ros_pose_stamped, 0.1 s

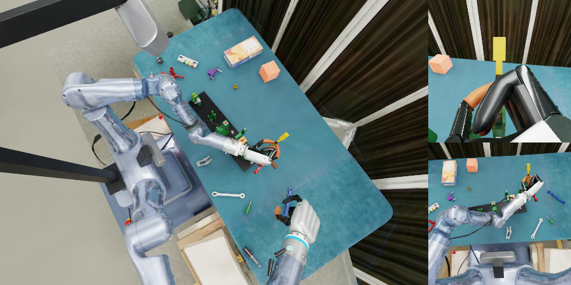R 362 -357 362, -17 76 -63, 99 12 -12, 17, tips -34 96 111, -58 111 138, -43 77 79, -57 76 66, -73 78 56. L 503 -177 240, 92 16 -37, 17 -99 0, 6, tips 10 98 112, 34 113 138, 30 83 80, 44 81 69, 59 84 56. Camera 197 -224 1051, 12 20 -97, 87 -50 0
right_pose: {position: {x: 0.3616, y: -0.3567, z: 0.3618}, orientation: {x: -0.617, y: -0.658, z: -0.243, w: 0.357}}
right_gripper: {position: 0.0167}
right_thumb: {thumb_x: -0.0344, thumb_y: 0.0958, thumb_z: 0.1106}
right_index: {index_x: -0.0576, index_y: 0.1113, index_z: 0.1377}
right_middle: {middle_x: -0.0426, middle_y: 0.0771, middle_z: 0.0787}
right_ring: {ring_x: -0.0569, ring_y: 0.0762, ring_z: 0.0661}
right_little: {little_x: -0.0726, little_y: 0.0781, little_z: 0.0564}
left_pose: {position: {x: 0.5032, y: -0.1766, z: 0.2396}, orientation: {x: -0.825, y: -0.068, z: -0.559, w: 0.049}}
left_gripper: {position: 0.0065}
left_thumb: {thumb_x: 0.0105, thumb_y: 0.0981, thumb_z: 0.1116}
left_index: {index_x: 0.0343, index_y: 0.1129, index_z: 0.1379}
left_middle: {middle_x: 0.0300, middle_y: 0.0835, middle_z: 0.0797}
left_ring: {ring_x: 0.0444, ring_y: 0.0814, ring_z: 0.0693}
left_little: {little_x: 0.0585, little_y: 0.0843, little_z: 0.0563}

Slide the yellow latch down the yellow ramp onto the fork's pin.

right_pose: {position: {x: 0.3616, y: -0.3566, z: 0.3618}, orientation: {x: -0.616, y: -0.658, z: -0.244, w: 0.357}}
right_gripper: {position: 0.0214}
right_thumb: {thumb_x: -0.0342, thumb_y: 0.0959, thumb_z: 0.1102}
right_index: {index_x: -0.0575, index_y: 0.1107, index_z: 0.1375}
left_pose: {position: {x: 0.5060, y: -0.1770, z: 0.2393}, orientation: {x: -0.843, y: -0.066, z: -0.531, w: 0.052}}
left_gripper: {position: 0.0000}
left_thumb: {thumb_x: 0.0106, thumb_y: 0.0980, thumb_z: 0.1119}
